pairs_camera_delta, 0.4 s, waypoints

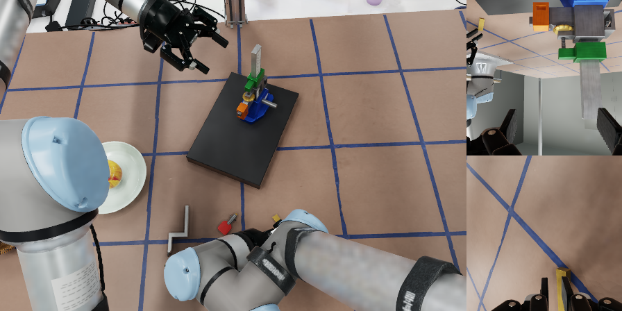R 122 184 764, 66 -3 75, -54 67 51, 17. L -35 -213 713, 82 55 13, 49 -80 33, 80. Camera 808, -5 -41 -91

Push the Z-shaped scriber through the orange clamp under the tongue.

R: position x=-21 y=+2 z=-23 rotation rx=+0.0 ry=-0.2 rz=+0.1 | L: position x=+0 y=+0 z=+0 grip=-1
